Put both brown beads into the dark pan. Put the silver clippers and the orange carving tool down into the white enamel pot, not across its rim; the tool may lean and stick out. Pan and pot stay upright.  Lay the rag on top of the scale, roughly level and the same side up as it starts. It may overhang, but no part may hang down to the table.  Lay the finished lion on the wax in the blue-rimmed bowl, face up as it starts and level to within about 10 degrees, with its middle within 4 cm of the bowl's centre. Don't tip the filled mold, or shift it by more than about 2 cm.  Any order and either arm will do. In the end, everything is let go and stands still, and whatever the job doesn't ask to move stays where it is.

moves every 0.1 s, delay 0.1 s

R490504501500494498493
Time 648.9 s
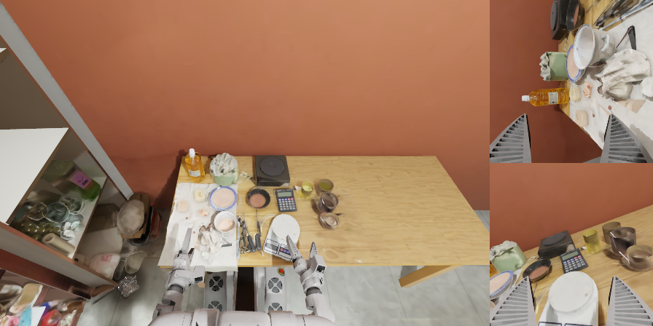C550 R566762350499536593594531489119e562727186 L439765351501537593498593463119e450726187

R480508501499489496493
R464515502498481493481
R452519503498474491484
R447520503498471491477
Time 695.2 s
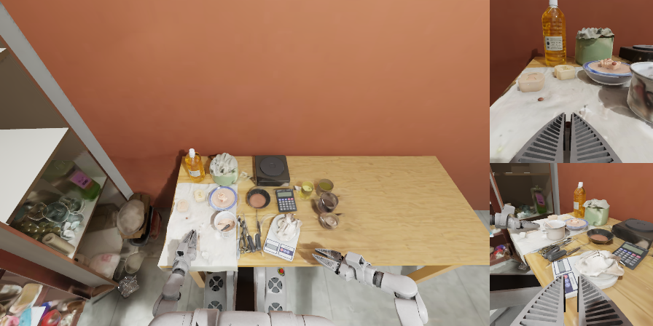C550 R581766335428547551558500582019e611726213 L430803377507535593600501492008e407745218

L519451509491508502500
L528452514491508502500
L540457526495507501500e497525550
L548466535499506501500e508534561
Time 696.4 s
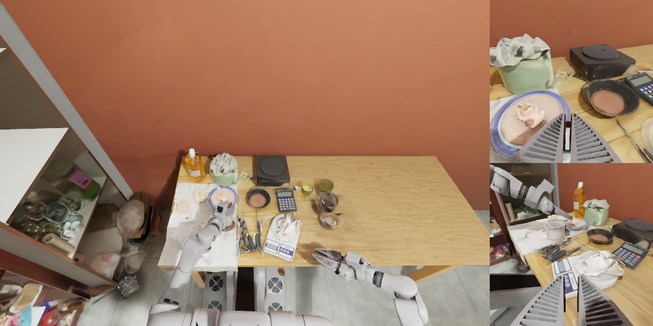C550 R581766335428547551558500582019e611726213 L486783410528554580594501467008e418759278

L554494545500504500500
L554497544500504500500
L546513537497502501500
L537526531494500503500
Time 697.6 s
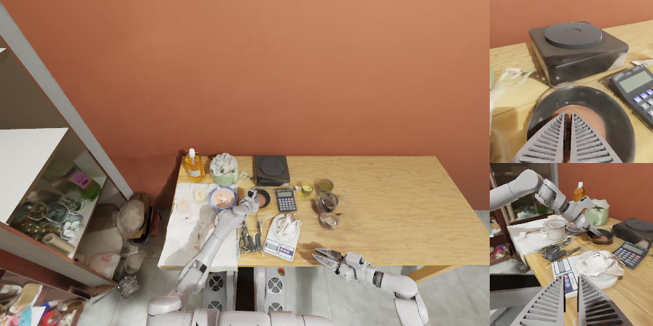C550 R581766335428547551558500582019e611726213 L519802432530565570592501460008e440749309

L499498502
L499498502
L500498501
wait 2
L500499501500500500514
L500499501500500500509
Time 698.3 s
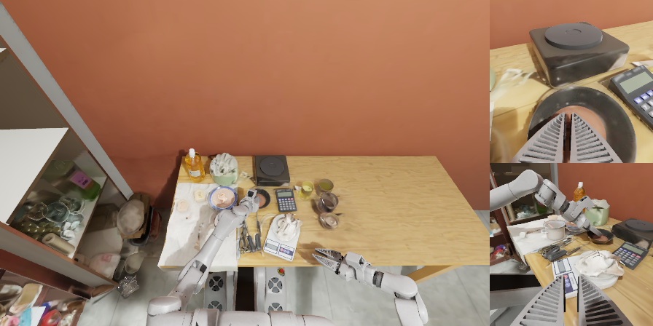C550 R581766335428547551558500582019e611726213 L519802432530564570592501460010e439749309

hold
hold
hold
hold
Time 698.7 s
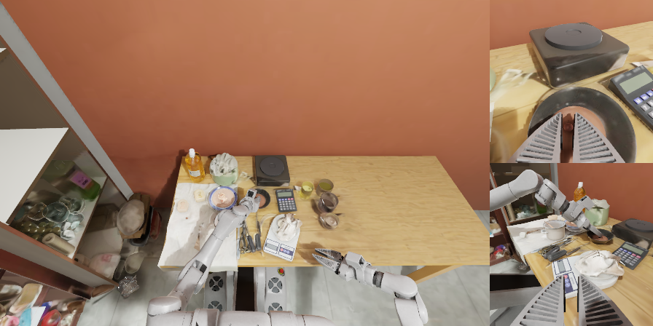C550 R581766335428547551558500582019e611726213 L519802432530564571592501460017e439749309

L498492496502499499500
L497484493504498498500
L490473485508497497500
L484464479510497496500
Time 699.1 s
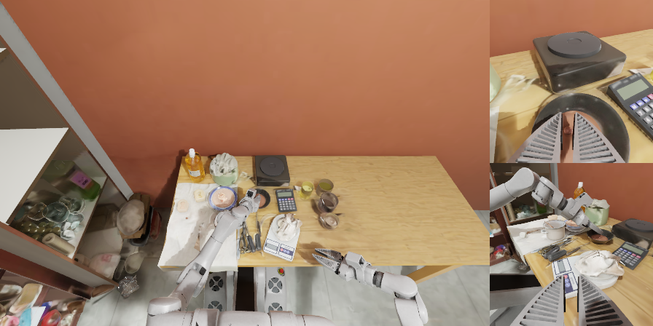C550 R581766335428547551558500582019e611726213 L518795431530560574592501462017e438752305

L471467474509496496500
L459473472508494497500
L449487470506493499505
L444498471504493500505
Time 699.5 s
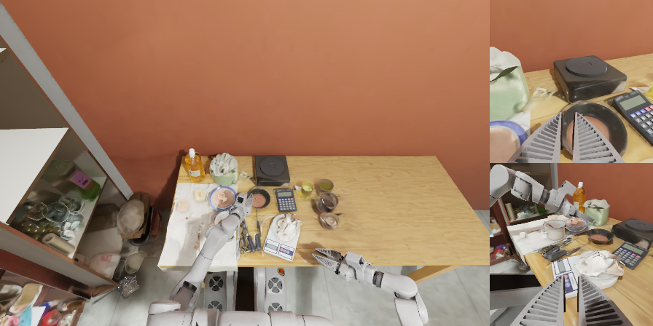C550 R581766335428547551558500582019e611726213 L504781422527548584595501469017e430759289

L441504473503493500505
L441505473503493500500e479506446
L443506472503493499500e483503444
L445506471503493499500
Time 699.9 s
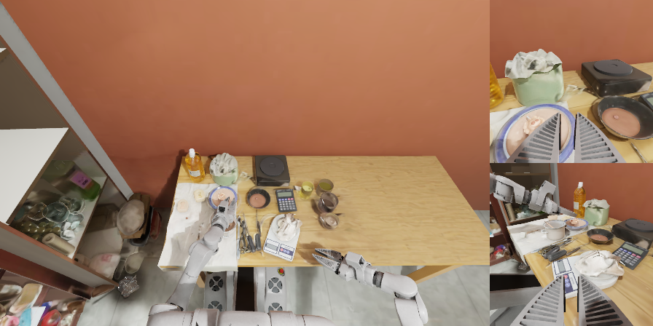C550 R581766335428547551558500582019e611726213 L479780413517542589598502480022e420762270

L444506472503493500505
L444505473503493500505
L444505473503493499505
L444505473503493499500e495488448
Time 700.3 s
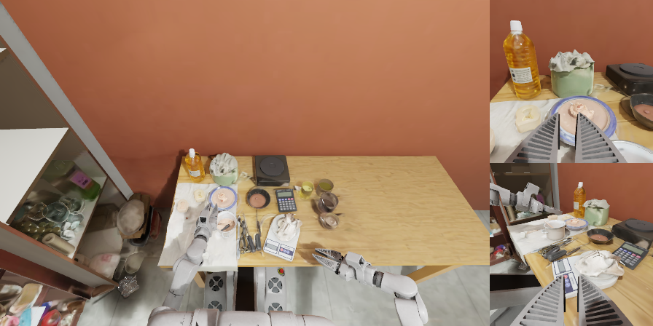C550 R581766335428547551558500582019e611726213 L454780404507536593600502491026e412759249

L446512473503493499500e501488450
L447517473504493499500
L451532476502495499500
L457543478
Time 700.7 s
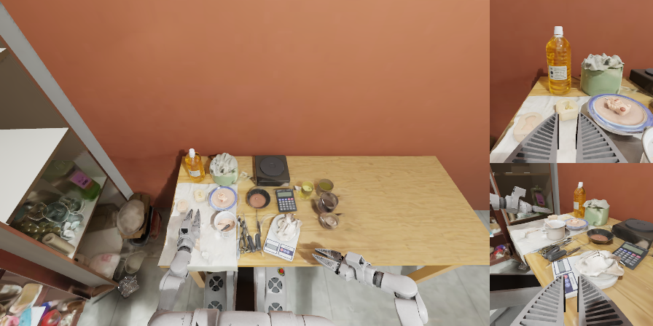C550 R581766335428547551558500582019e611726213 L430783395498530595600501501027e411754231

L467544483
L477541488
L485529493e505502497
L490520495e506503499
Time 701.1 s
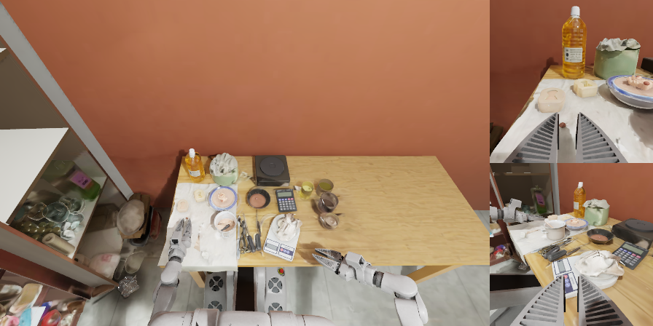C550 R581766335428547551558500582019e611726213 L418799390498531595600501502027e410751225

L496509498
L498502500
hold
hold
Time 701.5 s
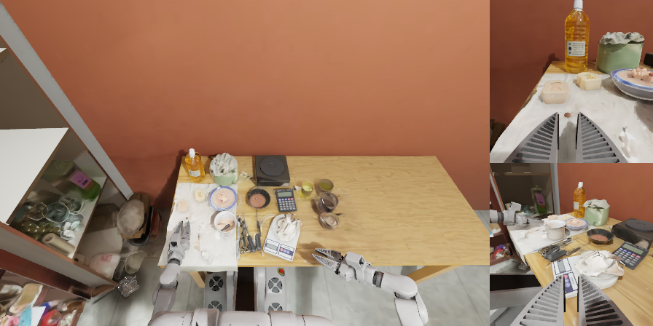C550 R581766335428547551558500582019e611726213 L417803389497531595600501502027e411752226

hold
L499503510
L498506520
L500506524
L500506522
L501505514
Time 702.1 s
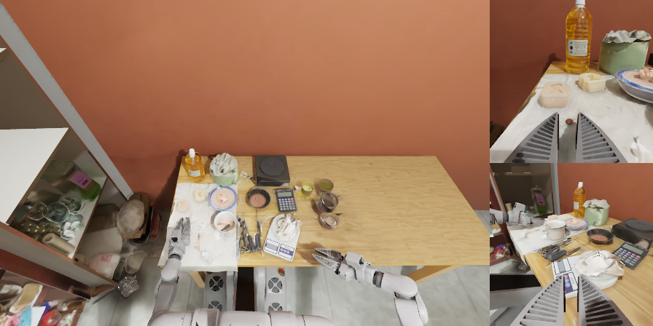C550 R581766335428547551558500582019e611726213 L416805396497531595600501503027e411755231

L501504506
L502504502
L502503501
L502503500
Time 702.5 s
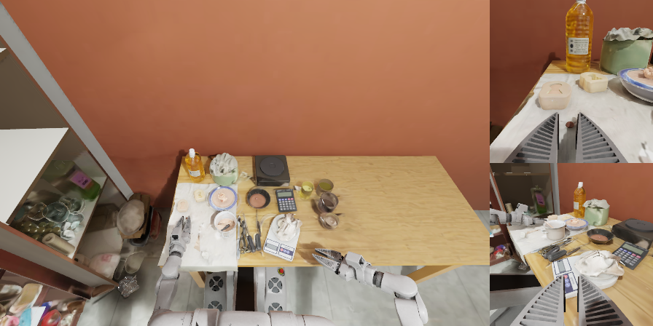C550 R581766335428547551558500582019e611726213 L415806399497531595600501503027e411756234

L502503500
L502503500
L502503499
L502503499
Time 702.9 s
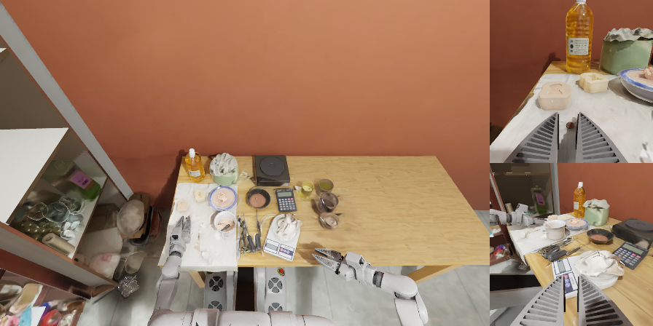C550 R581766335428547551558500582019e611726213 L415806399497530595600501503028e412756235

L503503499
L502503499
L502503499
L502503499
L502503499
L503502498
L504501498
L504501497
L504502497
L503503498
L502503498
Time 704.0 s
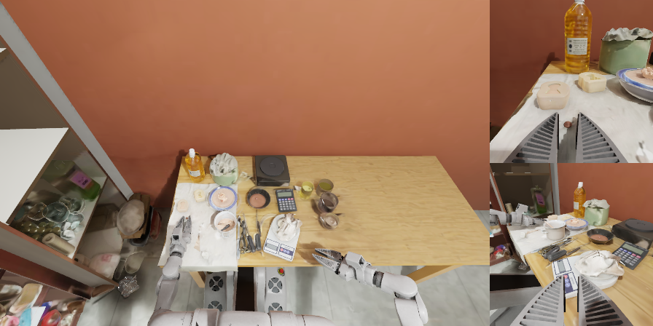C550 R581766335428547551558500582019e611726213 L416806399497530595600501503028e412756234

L501503498
L501503498
L501503498
L501503498
L501503499
L501502499
L501502499
L501503499
L501503499499500500495
L501502499499500500495
L501502499499500500495
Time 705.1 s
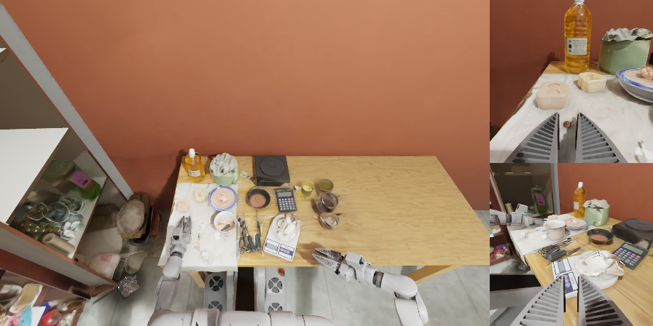C550 R581766335428547551558500582019e611726213 L416806399497530595600501503025e412756234

L500502499499500500495
L500502499500500500495
L500502499500500500495
L500502499499500500495
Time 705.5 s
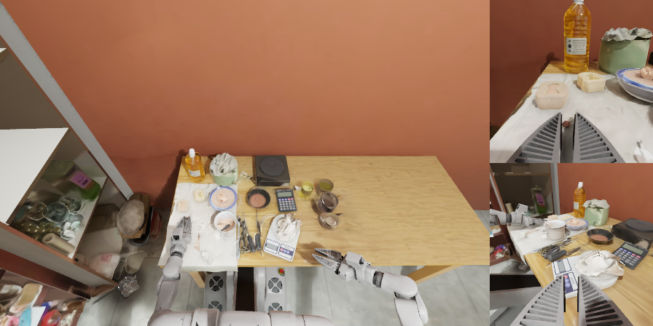C550 R581766335428547551558500582019e611726213 L417806399497530595600501502017e412756234

L500502499499500500495
L500502499499500500495
L499502499500500500495
L499502499500500500495
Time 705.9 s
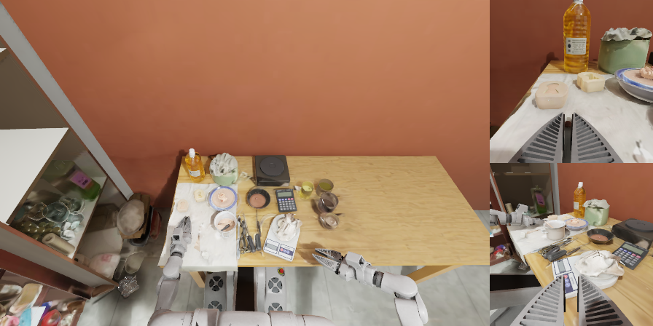C550 R581766335428547551558500582019e611726213 L417806398498530595600501502009e412756234

L499502499499500500495
L499502499499500500495
L499502499499500500495
L499502499500499500509
